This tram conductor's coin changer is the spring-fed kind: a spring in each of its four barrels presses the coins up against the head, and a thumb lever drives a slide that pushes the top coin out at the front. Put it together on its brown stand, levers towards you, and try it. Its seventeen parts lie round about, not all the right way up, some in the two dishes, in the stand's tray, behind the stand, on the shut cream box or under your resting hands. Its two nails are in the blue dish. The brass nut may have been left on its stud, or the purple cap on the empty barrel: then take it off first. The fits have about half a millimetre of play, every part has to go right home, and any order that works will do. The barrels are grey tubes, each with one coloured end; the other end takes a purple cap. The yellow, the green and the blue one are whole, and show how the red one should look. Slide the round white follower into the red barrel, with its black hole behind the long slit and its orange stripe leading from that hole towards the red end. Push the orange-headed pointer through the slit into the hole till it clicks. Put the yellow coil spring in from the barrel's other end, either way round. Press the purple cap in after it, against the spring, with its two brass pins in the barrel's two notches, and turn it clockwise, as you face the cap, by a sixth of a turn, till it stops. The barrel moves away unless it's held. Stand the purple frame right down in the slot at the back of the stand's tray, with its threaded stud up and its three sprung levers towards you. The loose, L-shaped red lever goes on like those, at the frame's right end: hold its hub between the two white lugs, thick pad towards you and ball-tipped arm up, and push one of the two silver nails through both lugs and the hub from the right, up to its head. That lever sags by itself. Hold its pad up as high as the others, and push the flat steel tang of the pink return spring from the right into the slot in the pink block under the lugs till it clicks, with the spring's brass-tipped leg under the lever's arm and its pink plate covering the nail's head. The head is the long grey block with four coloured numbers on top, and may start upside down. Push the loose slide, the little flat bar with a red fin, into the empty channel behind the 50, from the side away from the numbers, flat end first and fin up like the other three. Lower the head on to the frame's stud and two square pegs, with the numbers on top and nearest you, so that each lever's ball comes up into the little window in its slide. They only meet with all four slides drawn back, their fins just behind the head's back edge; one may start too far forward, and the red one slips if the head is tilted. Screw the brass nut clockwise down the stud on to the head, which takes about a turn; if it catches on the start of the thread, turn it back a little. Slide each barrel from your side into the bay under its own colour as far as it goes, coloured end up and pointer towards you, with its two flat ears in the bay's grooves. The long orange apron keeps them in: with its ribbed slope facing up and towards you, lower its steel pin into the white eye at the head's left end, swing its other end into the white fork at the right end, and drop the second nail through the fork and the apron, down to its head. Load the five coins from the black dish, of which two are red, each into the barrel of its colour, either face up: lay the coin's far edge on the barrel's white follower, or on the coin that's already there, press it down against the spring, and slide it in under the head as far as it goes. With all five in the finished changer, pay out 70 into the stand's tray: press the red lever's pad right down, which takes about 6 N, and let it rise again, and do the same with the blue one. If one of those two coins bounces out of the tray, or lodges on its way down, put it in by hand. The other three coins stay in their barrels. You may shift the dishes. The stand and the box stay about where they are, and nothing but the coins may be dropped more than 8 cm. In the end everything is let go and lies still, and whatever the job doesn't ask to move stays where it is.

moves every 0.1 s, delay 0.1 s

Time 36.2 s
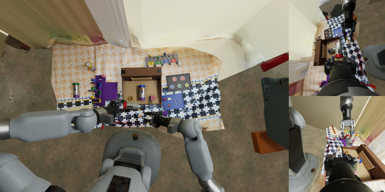C584 R497742250419554523506470595032e582709148 L473737263549583527494534406046e358627232

R503477530504501500490
R497482521503500500490
R497489514e507494516
R499495507e508493509
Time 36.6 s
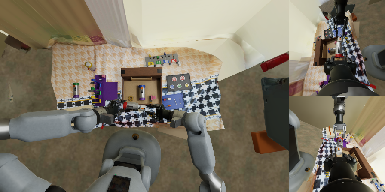C584 R497735259419553525507466594032e582709155 L473737263549583527494534406046e358627232

R501499502
hold
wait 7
R498499500500500499508
R496498501
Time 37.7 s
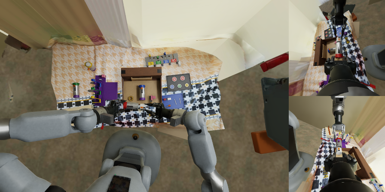C584 R497735259420554525507466594032e584708157 L473737263549583527494534406046e358627232

R494497501500500498500
R494498501
R495497500
R498499500e504496502
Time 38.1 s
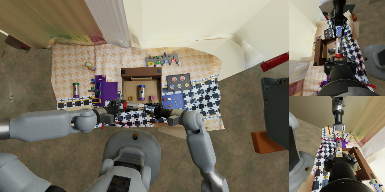C584 R496734260421556525506467594032e584707158 L473737263549583527494534406046e358627232

Re505496502
hold
hold
hold
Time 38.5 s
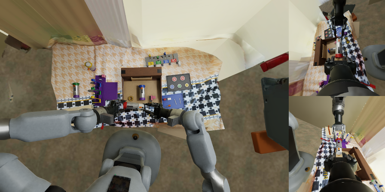C584 R495734260421556525506466594032e585707159 L473737263549583527494534406046e358627232

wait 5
R500499500500500499500
R499499501
hold
R499501500
hold
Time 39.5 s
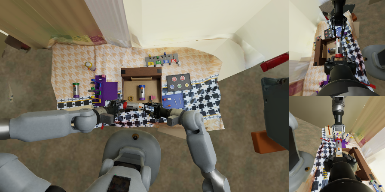C584 R495734260422557525506466594032e585706159 L473737263549583527494534406046e358627232

R498501500
R498501500
R497500500e503497501
R497500500e504497501
R498500500
hold
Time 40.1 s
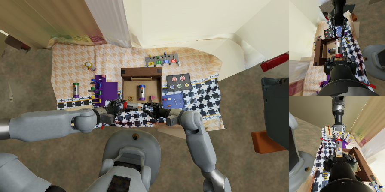C584 R494734260422557525506466594032e585706160 L473737263549583527494534406046e358627232

hold
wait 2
R497500500
R495500501
R495500501
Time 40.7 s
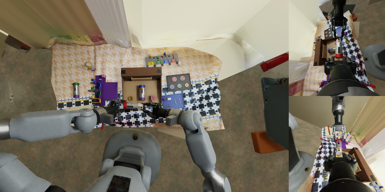C584 R493734260422557525506466594032e585706160 L473737263549583527494534406046e358627232

R495500501
R493500501
R493500501
R494499500 L501499499
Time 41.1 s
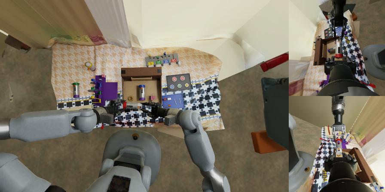C584 R492735260422557526506466594032e585707161 L472737263549583527494534406046e358627232

R496498499 L502499499
R497499499
hold
hold
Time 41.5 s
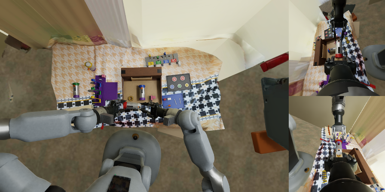C584 R491734260422557525506466594032e584707161 L473737263549583527494534406046e358627232

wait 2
R500500500500500500514
R500500500500500500514
R500500500500500500511
hold
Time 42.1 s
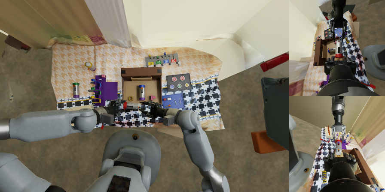C584 R491734260422557526506466594045e584707161 L473737262549583527494534406046e358627232

hold
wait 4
R509495497
R518490494
R527504493497498494495
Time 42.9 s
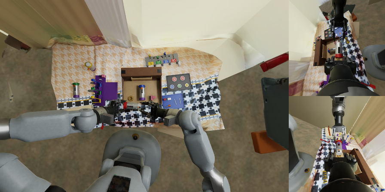C584 R494732259421556525506466594045e586705161 L473737262549583527494534406046e358627232

R528519492493496490495
R534534492490494485500
R541546490488493481500e517477526
R541545491488493481500e517475528
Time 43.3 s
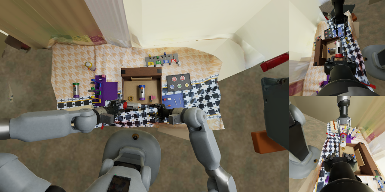C584 R506744254433573510491479597041e590700166 L473737262549583527494534406046e358627232

R540543491488493482500
R531534493490494486500
R524527495492495489500
R517519497495497492500e508482517
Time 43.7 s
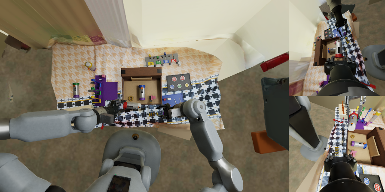C584 R520759251450587493479496598041e593694175 L473737263549583527494534406046e358627232

R512513498497499495500e511479514
R511507499498499496500
R505503500
hold
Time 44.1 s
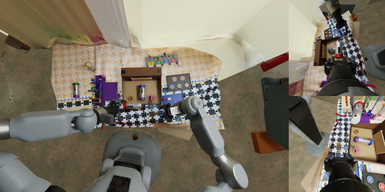C584 R522762251454588490478499597041e595690179 L473737263549583527494534406046e358627232

hold
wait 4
R497505499500501500500
R495509498500502500500
R494510496e505493500
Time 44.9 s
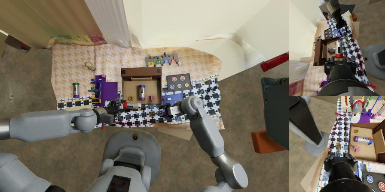C584 R522764251455589491479500598041e595689179 L473737263549583527494534406046e358627232

R494508496500502501500e507490502
R500505498
R499504498
R497504499
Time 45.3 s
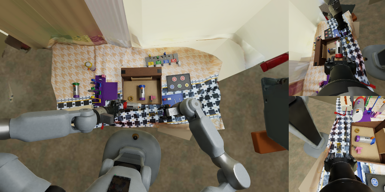C584 R520766250454588491481499598041e597687179 L473737263549583527494534406046e358627232

R497506499e503493505
R496506499e504491506
R500505499
R501502500500500499460
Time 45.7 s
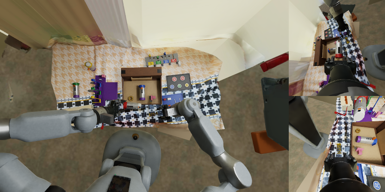C584 R519768249454588491480499598041e597686180 L473737263549583527494534406046e358627232

R501501500500500500460
R501500501500501500470
R500500500500501500474
R500500500500500500474
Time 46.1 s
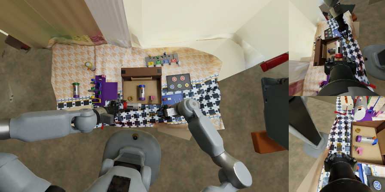C584 R519769249454588491481500598026e597686180 L473737263549583527494534406046e358627232

R500500500500500500474
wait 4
R500487500
R500474500
R496458507505503501490
R492450511509506501490
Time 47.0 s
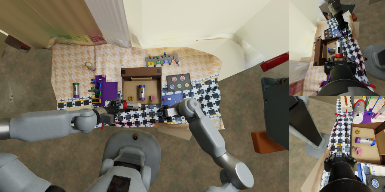C584 R519760249454588493483499599026e599683179 L473737263549583527494534406046e358627232

R485449515515510501490e515483483
R479451518519513501490e512488479
R481459512516511501490
R483467508513509502490
